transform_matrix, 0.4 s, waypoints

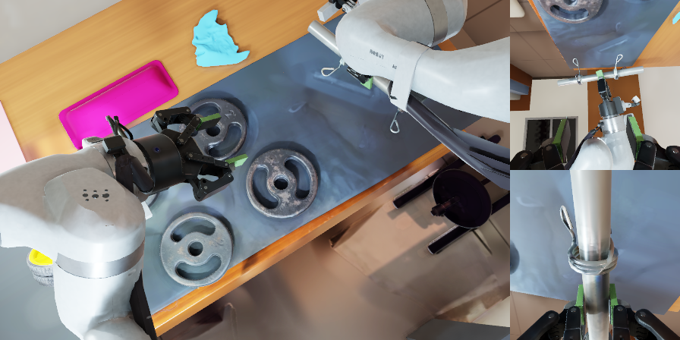R 632 -303 120, -18 -2 -98, 23 -97 -2, 28. L 613 30 293, 0 -81 -58, 100 0 0, 70. Camera 390 119 1005, 22 -14 -97, -53 -85 0
right matrix: 0.957 0.229 -0.178 0.632 0.228 -0.973 -0.021 -0.303 -0.178 -0.020 -0.984 0.120; gripper: 0.028
left matrix: -0.003 1.000 0.003 0.613 0.581 0.004 -0.814 0.030 -0.814 0.000 -0.581 0.293; gripper: 0.070

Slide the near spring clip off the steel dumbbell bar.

right matrix: 0.924 -0.294 -0.246 0.618 -0.295 -0.955 0.031 -0.247 -0.244 0.044 -0.969 0.151; gripper: 0.000
left matrix: -0.004 1.000 0.003 0.613 0.581 0.005 -0.814 0.030 -0.814 -0.001 -0.581 0.293
